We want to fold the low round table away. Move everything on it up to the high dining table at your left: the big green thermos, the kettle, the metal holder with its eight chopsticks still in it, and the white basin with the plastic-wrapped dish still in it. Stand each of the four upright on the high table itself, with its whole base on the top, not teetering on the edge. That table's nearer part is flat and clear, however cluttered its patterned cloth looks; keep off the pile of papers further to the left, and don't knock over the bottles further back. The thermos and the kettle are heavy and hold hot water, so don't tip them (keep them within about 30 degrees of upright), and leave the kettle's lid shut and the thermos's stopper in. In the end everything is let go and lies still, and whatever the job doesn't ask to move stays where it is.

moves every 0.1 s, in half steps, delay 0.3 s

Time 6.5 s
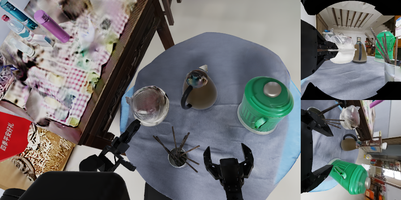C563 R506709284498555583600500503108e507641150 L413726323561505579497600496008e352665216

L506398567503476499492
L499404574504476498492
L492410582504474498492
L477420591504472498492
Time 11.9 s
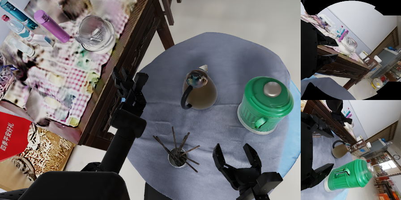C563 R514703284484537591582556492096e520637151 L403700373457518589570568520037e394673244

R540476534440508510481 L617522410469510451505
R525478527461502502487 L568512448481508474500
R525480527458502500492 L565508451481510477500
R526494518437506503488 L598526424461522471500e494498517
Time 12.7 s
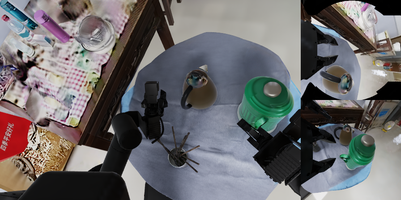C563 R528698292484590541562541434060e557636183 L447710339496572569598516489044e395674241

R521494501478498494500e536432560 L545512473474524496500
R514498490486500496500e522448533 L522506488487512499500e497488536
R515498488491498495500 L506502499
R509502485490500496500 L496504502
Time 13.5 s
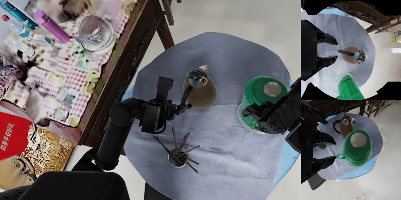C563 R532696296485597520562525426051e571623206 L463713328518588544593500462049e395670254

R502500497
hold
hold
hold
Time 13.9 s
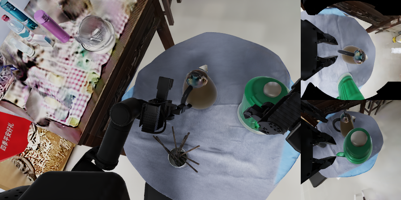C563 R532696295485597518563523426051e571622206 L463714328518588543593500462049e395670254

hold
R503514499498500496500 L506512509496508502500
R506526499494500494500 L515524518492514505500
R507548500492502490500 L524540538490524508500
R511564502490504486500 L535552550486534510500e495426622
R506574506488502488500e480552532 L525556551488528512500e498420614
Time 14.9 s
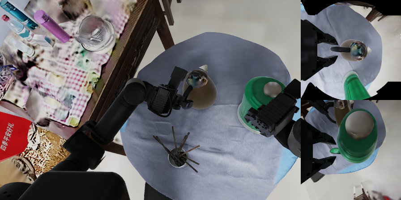C563 R536711295497599510563509423051e569629213 L471727337522593528581499442049e396657276

R509520520 L507526504e508480517
R506508513501500498460 L499512506501502503460
R505502508501500498460e504492509 L497506501499502502460
R506500506501500498460e506490506 L503500499500500500460
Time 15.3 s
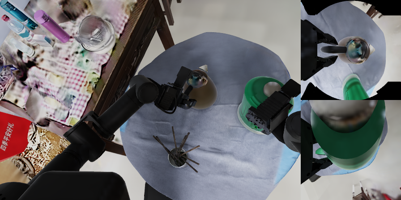C563 R538721298499600507563506423051e565636217 L473737341521594528580500440049e399651281

R510502499499500497472 L502498501500500500477
R507504497499502497472 L502498501500500500477
R507504497499502497472 L502498501500500500477
R508494498 L502490501
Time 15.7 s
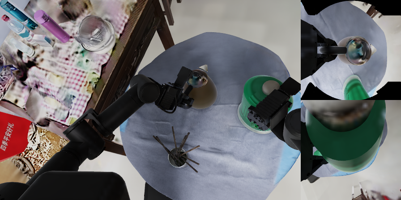C563 R538721300498600508563507423029e565636218 L473738341521594527580500439024e399650283

R508486498 L502480501
R508476498 L503472502
R504470500 L509466505
R503474502500498500475e513472506 L513466506
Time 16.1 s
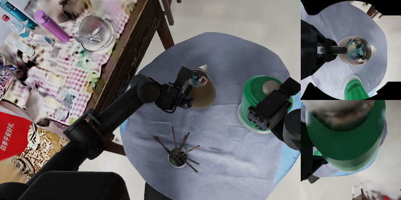C563 R538720299499600508563507422028e566635218 L472737341519595526579501439024e399650283

R500474512503498499475e514472508 L511472505
R501478517506500499475 L507480507e490488513
R498482518506500501490 L507486507e491490511
R498486515 L505488510
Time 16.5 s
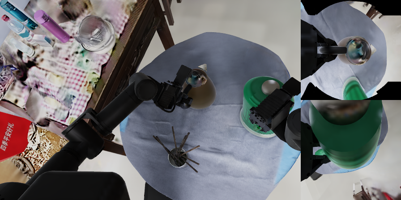C563 R539718297499600505563504422026e567632218 L472733340519595526580501439024e399650283

R499488516 L505488510
R501488514 L509488508
R499488516 L509488508
R499488513 L509490505
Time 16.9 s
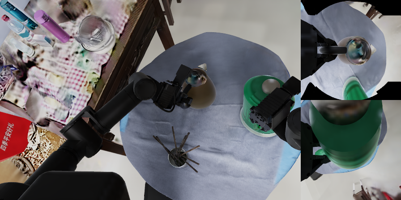C563 R539717297500600505563504422026e568631219 L472733340519595526579500439024e398649284

R499492509 L506494501
R500496504 L504496500
hold
hold
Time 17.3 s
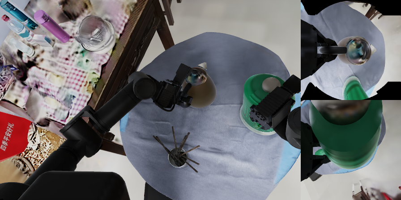C563 R539716299499600507563506422026e568630219 L473731341520594527580500439024e397648284

hold
L491488499
L481478500500498500490
L458462500500494500490
L440452498500492500490
R485494505500498500490 L423434499500492500490e425500500
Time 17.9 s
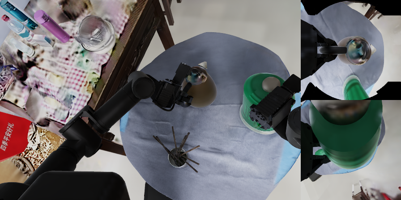C563 R539716299499600507563506422026e568630219 L472729341521594527580500440024e396649284

R472490511500496500490e498502518 L414418499500490500490e416490502
R445486520500492500490e491514530 L406410503502490501490
R429484524500488500490 L405406505502490501490
R409484533502486501490 L404412500502490501490
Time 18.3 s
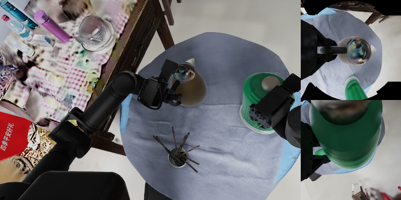C563 R537714300499600507564506423026e567632221 L458715340519594527584499445024e382649284

R398488536502486504490 L401416500502490501490e400452502
R392494534502484504490 L393422502502486501490e390436500
R392500534501484503490e460526565 L384422506502484504490
R395502534501484503490e459518571 L378434507502482504490
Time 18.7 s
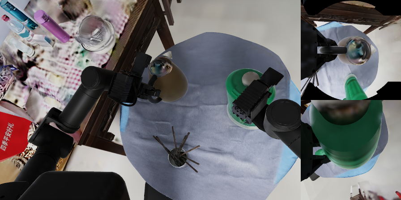C563 R521711306499600507570506429026e562637229 L439696340518594528588498452024e365644283

R396500535502484501490 L378440507502480501490
R395500536502484501490 L370450509502478501490e403430459
R392502534501484503490 L366460507501476503490e405422453
R391500532501484503490e444502571 L361470508501474506490
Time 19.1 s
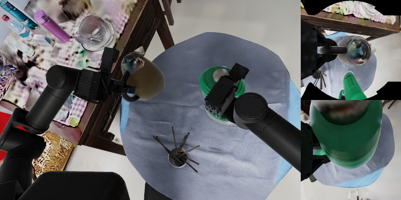C563 R503711312497600508576508436026e555643240 L419683340514594531592499461024e348634280

R393500533502484501490e446492572 L361480508501472503490
R396498535502482501490 L361492508500470500490
R394498535502484501490 L357498508501468503490
R390500533502484501490 L354504509501468503490e457450440
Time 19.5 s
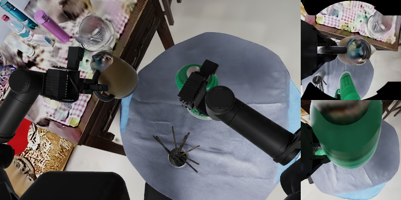C563 R480712319494600508583509445026e541646254 L390675342507594533598499480024e330621269

R391500532502482501490e426478563 L354506509499468502490e463452446
R397504530503484502490e432470561 L353506506498468503490
R407508532503484499490 L353508506498468503490
R430522522500488500490 L355506507499468502490
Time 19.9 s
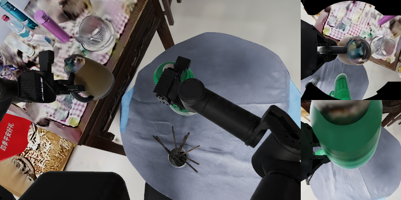C563 R463712326493599508588510453026e529646264 L367675343502594535600499499024e321613259

R443530512500492500490 L353504506501468503490
R470534503e472486518 L351502505501466503490
R486534501e487484513 L352502503499466502490
R496526500 L360506503499468502490
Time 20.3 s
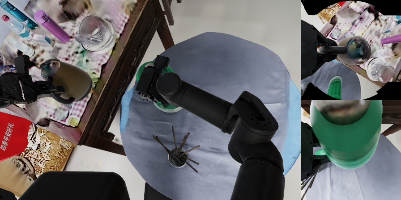C563 R446716332491599508591512461026e517641273 L337676345493594534598499522024e317607252

R497520501 L366508504499470502490
R492510498 L398518505500478500490
R490506496 L425528503500482500490
R493504493e501484510 L458532500500490500490
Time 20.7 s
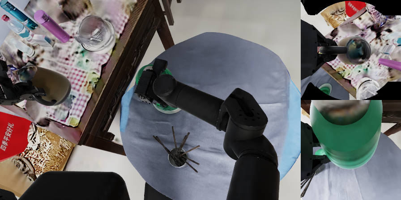C563 R445721332491599508591511461026e514640275 L310678346485594530591500542024e317606251

R493504493e503482511 L479534496
R496504495 L488528493
R498504496 L489524491
R498504496 L488512493
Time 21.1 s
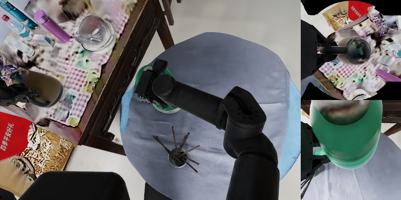C563 R444721332491599508591512461026e514639275 L301684348484594531587499549024e318608254

R498504496 L490506494
R499504497 L491506492
R499504497 L491506492
R499504497 L489506491
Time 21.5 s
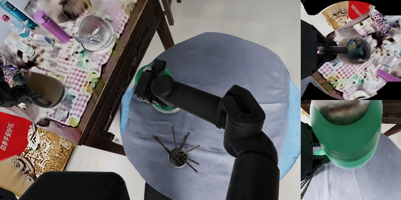C563 R444721332491599508592511462026e514638276 L301686348484594531587499549024e318609254

R499504497 L489506491
R499504497 L492506490
R499504497 L494504491
R499504497 L493504493
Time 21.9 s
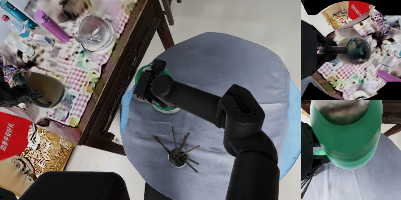C563 R444721332491599508592511462026e514638276 L301686348484594531587499549024e318609254

R499504497 L496502495
R499504497 L497502498
R499504497
R499504497
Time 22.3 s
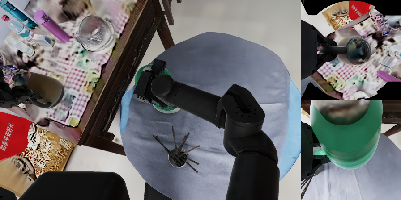C563 R444721332491599508592511462026e514638276 L300687347483594530587500549024e318609254

R499504497
R499504497
R499504497500498500525 L500500500500500500527
R499504497500498500525 L501500498500500500527
R500504496500500500522 L503500499500500500524
R503504495498500499509 L504500500500500500510
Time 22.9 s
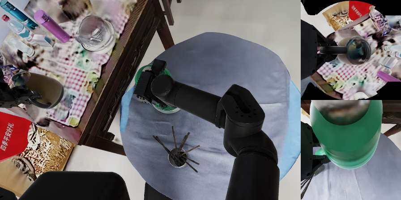C563 R444721332491599509592512462027e514638276 L299687347483594530587500550025e318609253

R505504496
R507504497
R504502498
hold
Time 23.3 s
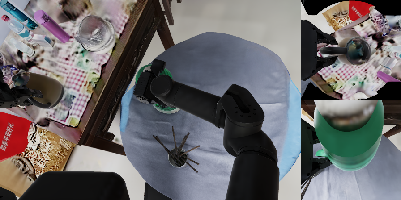C563 R443721332491599509592512462049e514638276 L299687347483594530587500550049e318609253

R498494485 L503484495
R495488471 L505468489
R491460461 L506440483
R491434457 L512420477
R489414460 L525420478500504500500
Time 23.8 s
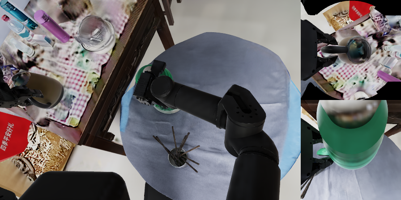C563 R444720330491599508592511462049e515638276 L300685346483594529587500550049e318608252

R494408464e536460510 L537430478500506500500
R518426474502502504500e552454506 L566464484501512498500
R545446483505504503500 L581490487500516500500
R583474483504508505507 L614518483496522500500
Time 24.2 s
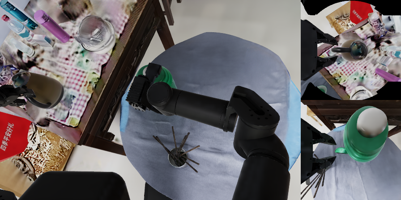C563 R442707321491599507592511462049e521637274 L305671341484594529587500549049e316602247

R607488483506508506507 L631528482494524499500
R633498479505512508511e622466427 L641532481494526499500
R641498477505512508508e624458410 L644534483495526497500
R652496478506512506511 L649534484495528497500
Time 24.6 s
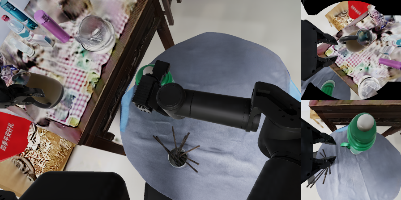C563 R457698316488599511590515459054e539629268 L327671338488595529593500536049e315600245

R647496475506512509507 L647532483495528497500
R644498476505514508510 L649532484495526497500
R641498477503514507507 L647532483495526497500e535580554
R615498481504510505507 L651530483495528497500e545582561
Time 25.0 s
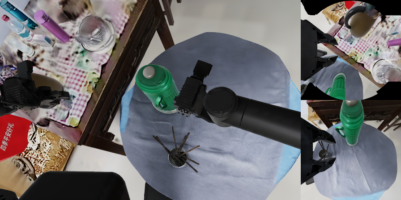C563 R482698312483597515586522454064e559623252 L352676335494596528598501521049e317606249

R594498488504510505505 L649530484496526495500
R559498492502506504500 L648528485496526495500
R540500496 L648528485495526497500
R513500498 L647528487497526498500
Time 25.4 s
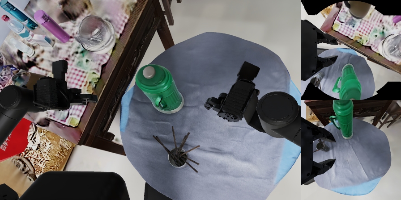C563 R508697307479596520580529448073e571613232 L385684331500597524600500500049e326622262

R506498501 L645528486497526498500e579526570
L638526486495526497500e580510568
L631524489497524498500
L608520492498520499500
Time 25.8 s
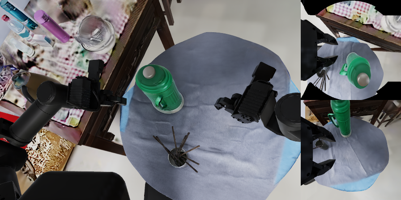C563 R514698306479596520580528446075e573610228 L411690328505598520599498484049e339632274

L588516491498516499500
L553510498498510499500e536478534
L533506499498506499500e517464529
L506500509
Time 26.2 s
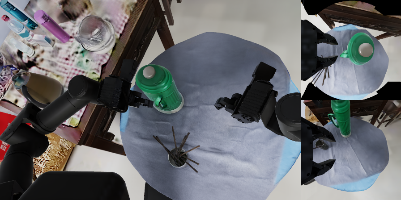C563 R514697306479596520579529446075e573610228 L438695325510598516595496468049e355635285

L502498504
hold
hold
hold
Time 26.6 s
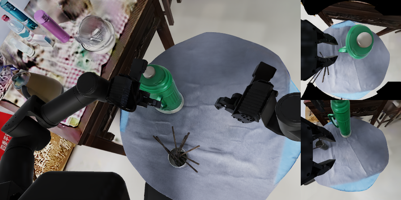C563 R514697306479596520579529446075e573610228 L442696325511598515594495466049e359632289

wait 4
L500518504497502505500
L501538510495502511500
L501566517492504516500
L500586523488504519500e567482532
L499588528490502517500e568480530
L494580536495500516500
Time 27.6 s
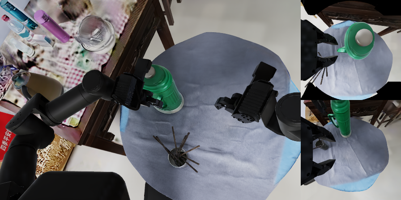C563 R514697306479596520579529446075e573610228 L442701326506599513594499465049e364632291

L497554531498500508500
L499532528
L497512520500500500460
L498502511502498501460
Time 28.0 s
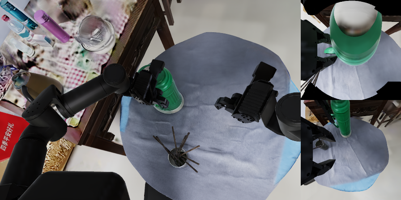C563 R514697306479596520579529446075e573610228 L443719332496600506593506463049e377631295

L499498506502498501460
L498500503500500500472
L499502502500500500472
L499502502500500500472
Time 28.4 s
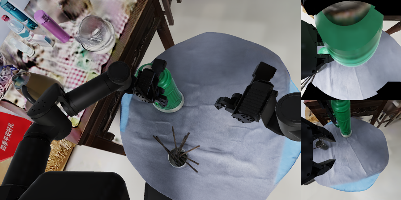C563 R514697306479596520579529446075e573610228 L443720334496600507593506463028e380631296

L499494502
L497484501
L499474502
L504470500499498497474
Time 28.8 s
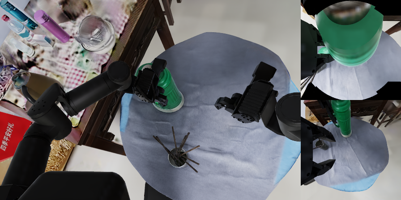C563 R514697306479596520579529446075e573610228 L443720334496600506593507463028e380631296

L505472503501500498475e492474509
L504472512503500499475e494470510
L498476518
L499484516
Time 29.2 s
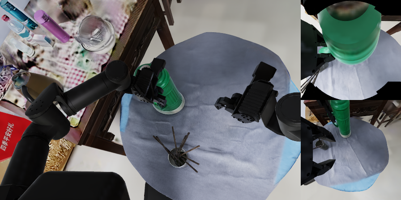C563 R514697306479596520579529446075e573610228 L443717332496600504593505463025e379629296

L500488512
L501488510
L502488513
L502488513
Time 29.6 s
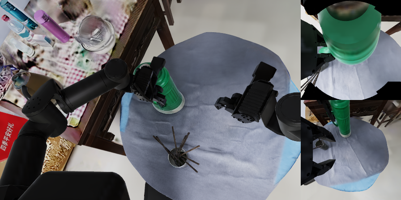C563 R514697306479596520579529446075e573610228 L443716333495600505593506463025e379627297

L501490510
L501494506
L501498503
hold
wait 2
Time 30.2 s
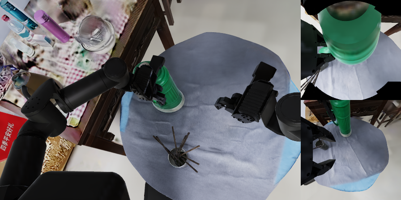C563 R514697306479596520579529446075e573610228 L443715334495600506593506463025e378626297

L494488501
L489476503
L480456506
L475442506
L467424508
L461412509e454432507
L458406512e452420506
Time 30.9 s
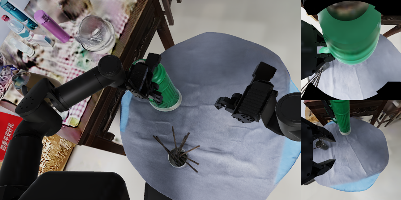C563 R514697306479596520579529446075e573610228 L440709334495600506593507463025e375623298

L454404514
L447406514
L448408512
L444414515503496499490e459428486
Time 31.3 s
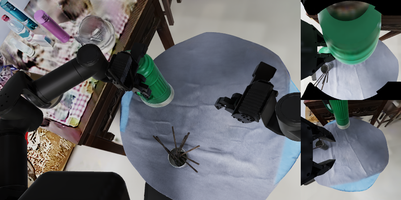C563 R514697306479596520579529446075e573610228 L431688336496600506593506463025e365610298

L437418518503494499490e459424482
L420426523501490503490
L410438527501488503490
L405454528501484503490
